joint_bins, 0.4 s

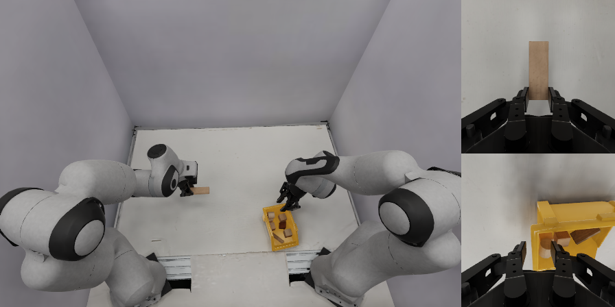R joints -4 -10 -28 -165 43 144 16, 275 -204 92, -21 43 -88, -97 -19 14, 37. L joints 11 -14 26 -164 -14 156 36, 345 205 131, 2 -23 -97, -100 0 -2, 28. Camera -151 49 1168, 55 -2 -84, -3 -100 1

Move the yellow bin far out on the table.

130 133 128 128 137 130 122 110 127 128 128 128 128 128 128 0
